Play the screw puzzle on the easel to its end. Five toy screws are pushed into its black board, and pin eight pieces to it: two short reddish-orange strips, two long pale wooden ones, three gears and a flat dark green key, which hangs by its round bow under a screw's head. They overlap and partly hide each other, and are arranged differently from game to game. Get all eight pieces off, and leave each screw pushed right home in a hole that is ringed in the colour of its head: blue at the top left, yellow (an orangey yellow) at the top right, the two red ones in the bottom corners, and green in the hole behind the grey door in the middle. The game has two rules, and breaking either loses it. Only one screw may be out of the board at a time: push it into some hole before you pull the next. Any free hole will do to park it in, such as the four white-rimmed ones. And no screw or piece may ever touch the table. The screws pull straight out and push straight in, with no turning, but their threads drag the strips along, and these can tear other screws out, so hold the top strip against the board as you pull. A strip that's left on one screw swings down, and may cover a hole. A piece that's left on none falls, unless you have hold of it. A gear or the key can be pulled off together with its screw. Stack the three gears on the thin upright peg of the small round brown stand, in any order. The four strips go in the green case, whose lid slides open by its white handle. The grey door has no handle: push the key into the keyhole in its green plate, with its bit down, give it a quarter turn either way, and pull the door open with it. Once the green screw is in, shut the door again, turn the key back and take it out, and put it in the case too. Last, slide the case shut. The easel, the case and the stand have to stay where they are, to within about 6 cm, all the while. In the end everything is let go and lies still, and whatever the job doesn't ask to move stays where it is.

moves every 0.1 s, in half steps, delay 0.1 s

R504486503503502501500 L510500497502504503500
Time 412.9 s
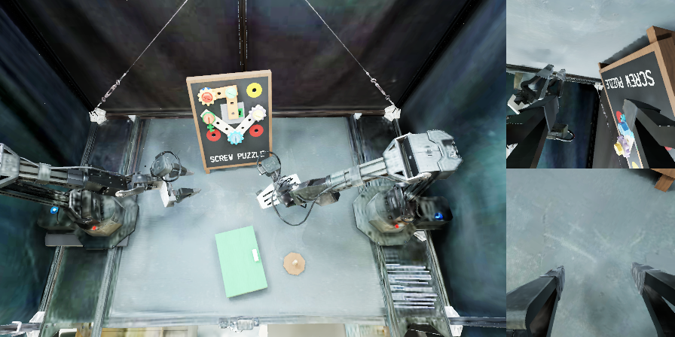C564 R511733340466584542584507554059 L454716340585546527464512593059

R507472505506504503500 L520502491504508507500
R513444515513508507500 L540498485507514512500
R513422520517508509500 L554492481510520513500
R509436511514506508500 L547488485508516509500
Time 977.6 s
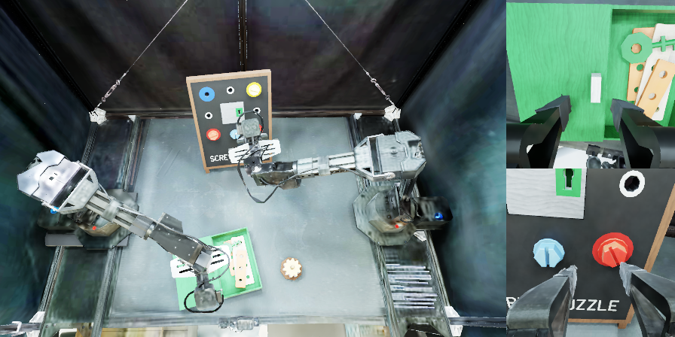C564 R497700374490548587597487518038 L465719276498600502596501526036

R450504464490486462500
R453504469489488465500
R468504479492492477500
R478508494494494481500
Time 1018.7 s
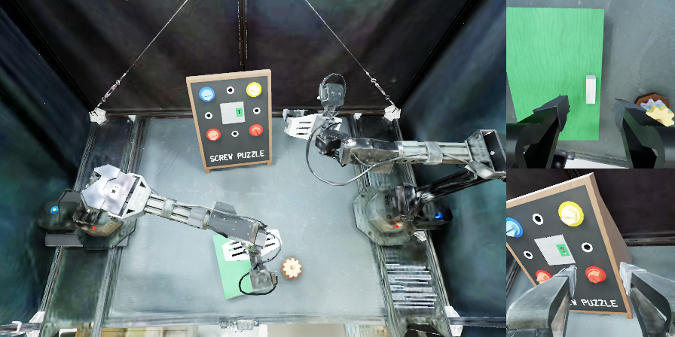C564 R525660368457540581588539527039 L497716286501600500596499527041

R483516491501496493500 L413442505499502503507
R483518491499496494500 L413452505
R483518491499496494500 L440470499
R481516490502496495500 L428464502500502504505
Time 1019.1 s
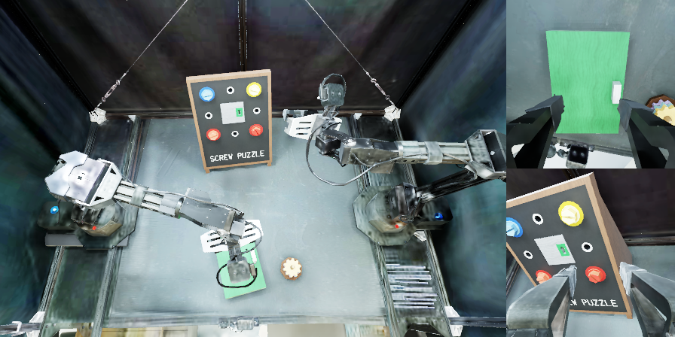C564 R525660368457540581588539527039 L484705289502600500596498527049

R484514493 L408456508500502504505
R483516491502496495500 L402448509
R482518489499496494500 L412456506
R483518491499496494500 L434476500498502505500
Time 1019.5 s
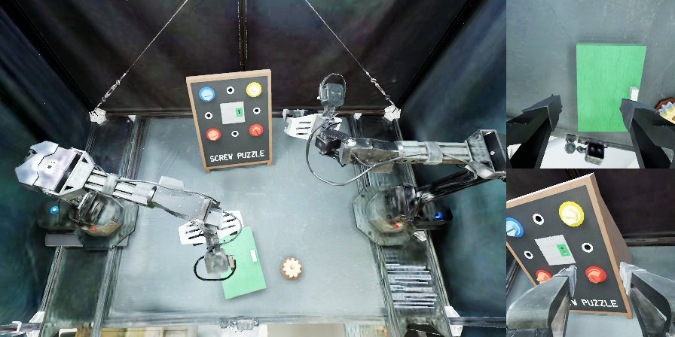C564 R525660368457540581588539527039 L473697292502600500596498527054

R484518493502498495500 L453488494499502507500
R484514493502498495500 L470500492499502507500
R484516493502496495500 L481506490
R483516491501496493500 L487506489
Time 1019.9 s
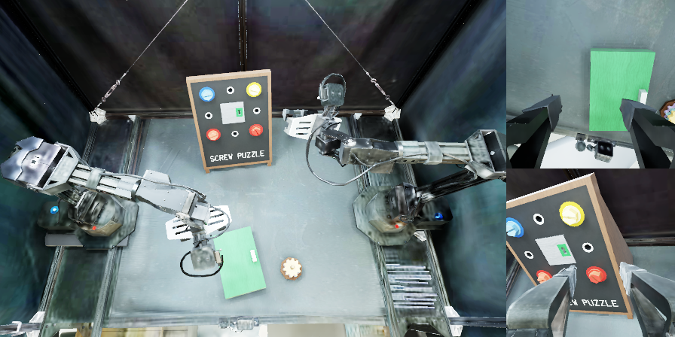C564 R525660368457540581588539527039 L467694294501600500596499527054

R483516491501496493500 L490506494
R483516491502496495500 L489506492
R483518491502496495500 L491506491
R483518491501496493500 L491506491
R483518491499498494500 L491506491
R486516492499498494500 L491506491
R484518493501496493500 L491506491
R483516491502496495500 L491506491
R483516491500496496500 L491504491
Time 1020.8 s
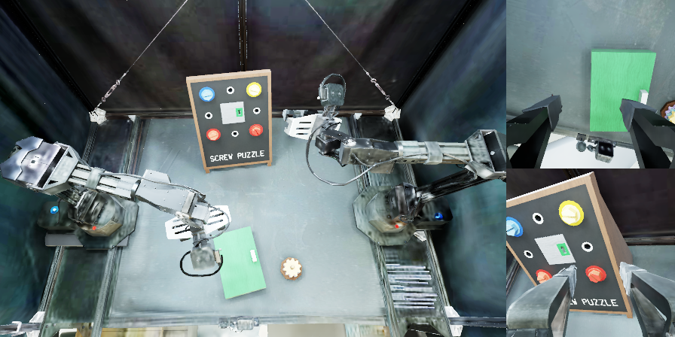C564 R525660368457540581588539527039 L467694294501600500596499527054

R483516491502498495500 L491506491
R484516493502498495500 L491504491
R483516491501496493500 L491506491
R483516491501496493500 L491504491
R484516493499496494500 L491506491
R483516491500496496500 L491506491
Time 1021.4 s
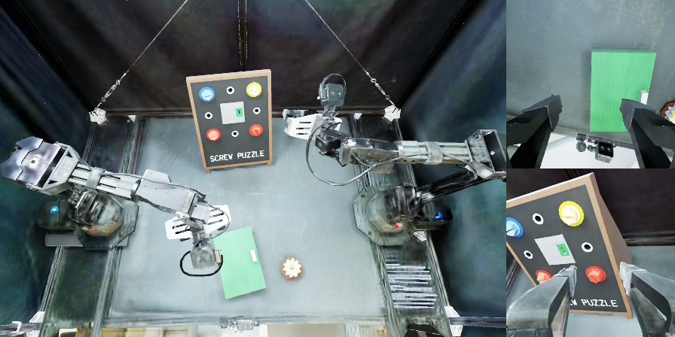C564 R525660368457540581588539527039 L467694294501600500596499527054

R483516491502496495500 L492506491
R484516493502498495500 L492504491
R484516493502498495500 L493504492
R484516493502498495500 L493506492
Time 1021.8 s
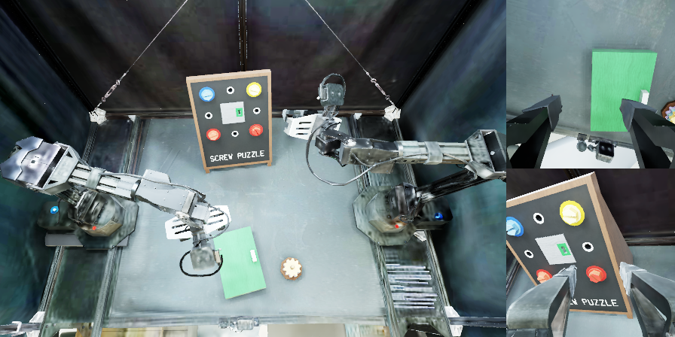C564 R525660368457540581588539527039 L467694294501600500596499527054

R484516493502498495500 L492504493
R483516491499496494500 L492506491
R483518491501496493500 L493506492
R483516491501496493500 L493504492
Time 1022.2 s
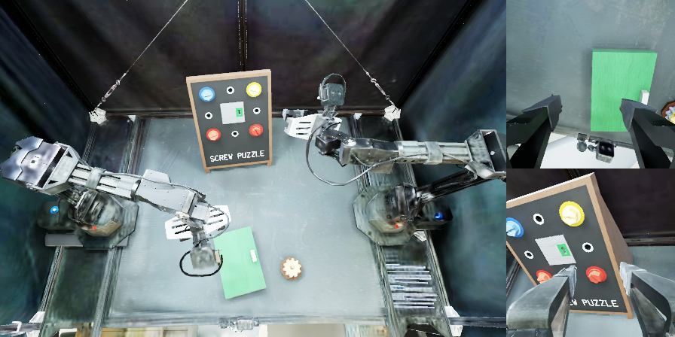C564 R525660368457540581588539527039 L467694294501600500596499527054

R484516493502498495500 L493506492
R483516491502496495500 L493506492
R483516491502496495500 L493504492
R484516493499498494500 L493504492
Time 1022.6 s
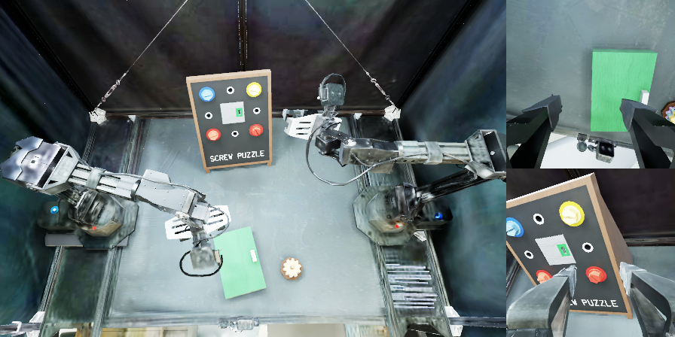C564 R525660368457540581588539527039 L467694294501600500596499527054

R483518491501496493500 L493506492
R484516493 L493506492
R483516491502498495500 L493506492
R483516491502498495500 L493504492
R483516491502496495500 L493504492
R483518491499496494500 L493504492
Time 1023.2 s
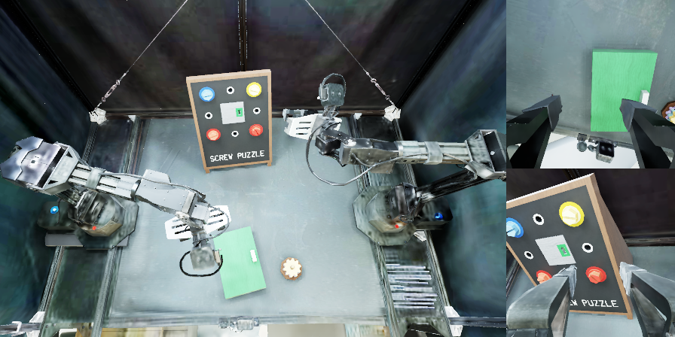C564 R525660368457540581588539527039 L467694294501600500596500527054

R483516491500496496500 L493506492
R483516491501496493500 L492506491
R483516491502496495500 L494504494
R483514491502496495500 L494504494
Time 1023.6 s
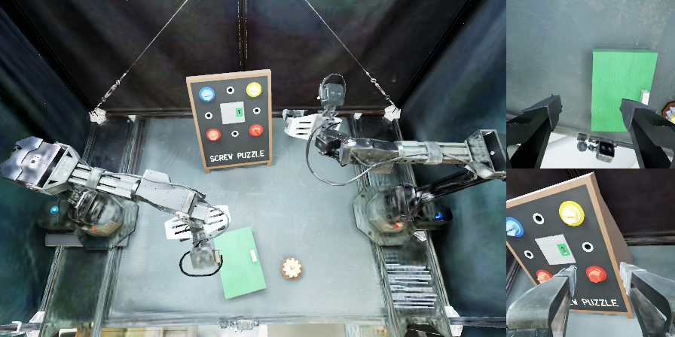C564 R525660368457540581588539527039 L467694294501600499596500527054

R483516491501496493500 L494506494
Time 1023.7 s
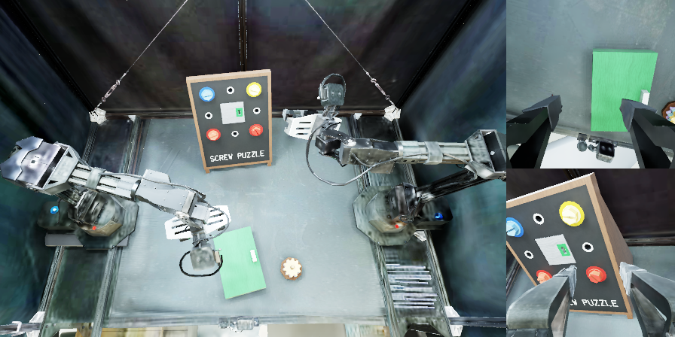C564 R525660368457540581588539527039 L467694294501600499596500527054

done
